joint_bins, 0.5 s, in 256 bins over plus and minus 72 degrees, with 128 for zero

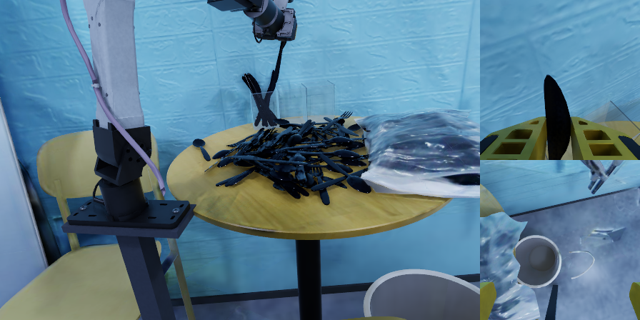R joints -13 76 99 -83 -6 -12, 276 -374 313, 50 0 -87, 1 -100 1, 94. L joints -29 100 75 1 -17 0, 485 117 235, 91 -17 -38, -23 -96 -13, 15. Camera -416 -4 283, 88 27 -38, 25 -96 -12

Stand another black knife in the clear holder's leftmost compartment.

128 128 128 128 128 128 255 134 133 115 156 124 122 30
